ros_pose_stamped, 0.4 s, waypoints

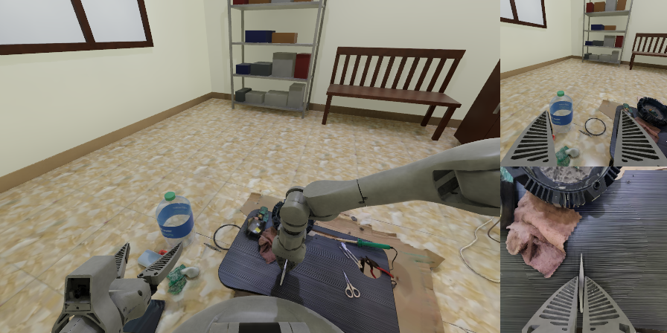R 445 -109 29, 8 -2 -100, -38 -92 -1, 8. L 341 254 294, 94 -1 -34, 0 -100 3, 119. Base. Camera 37 26 727, 84 -1 -55, -1 -100 1
right_pose: {position: {x: 0.4451, y: -0.1085, z: 0.0287}, orientation: {x: 0.980, y: -0.194, z: 0.040, w: 0.004}}
right_gripper: {position: 0.0077}
left_pose: {position: {x: 0.3407, y: 0.2536, z: 0.2944}, orientation: {x: 0.817, y: 0.010, z: 0.576, w: 0.013}}
left_gripper: {position: 0.1190}
base: {forward: 0.0000, left: 0.0000, turn_left: 0.000}

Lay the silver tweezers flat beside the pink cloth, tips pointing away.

right_pose: {position: {x: 0.4461, y: -0.1084, z: 0.0236}, orientation: {x: 0.980, y: -0.196, z: 0.040, w: 0.004}}
right_gripper: {position: 0.0026}
left_pose: {position: {x: 0.3406, y: 0.2537, z: 0.2943}, orientation: {x: 0.817, y: 0.010, z: 0.576, w: 0.013}}
base: {forward: -0.0001, left: -0.0001, turn_left: 0.000}
